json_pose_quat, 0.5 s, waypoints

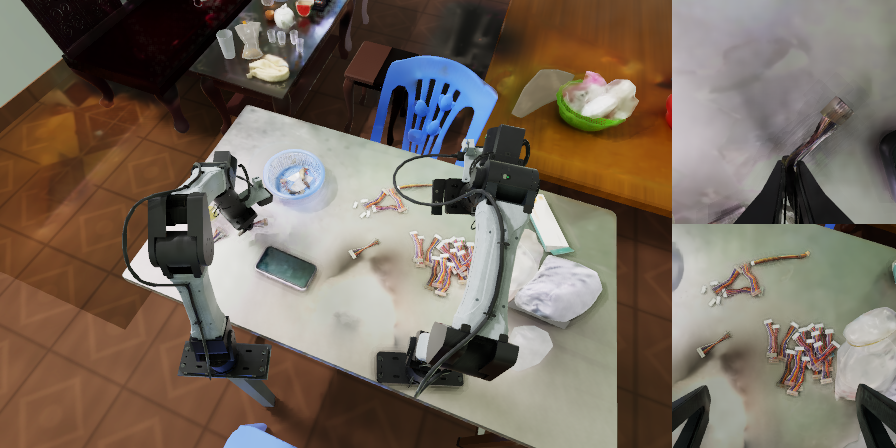R 273 -275 311, 49 -1 -87, -1 -100 1, 97. L 357 229 38, 7 -18 -98, -71 -70 8, 9. Camera -187 -35 956, 52 2 -85, 5 -100 1
{"right": {"position": [0.273, -0.275, 0.311], "rotation": [0.005, 0.968, -0.003, 0.253], "gripper": 0.097}, "left": {"position": [0.357, 0.229, 0.038], "rotation": [0.072, 0.919, -0.381, 0.066], "gripper": 0.009}}

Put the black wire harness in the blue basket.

{"right": {"gripper": 0.098}, "left": {"position": [0.369, 0.230, 0.067], "rotation": [0.049, 0.916, -0.385, 0.102], "gripper": 0.004}}
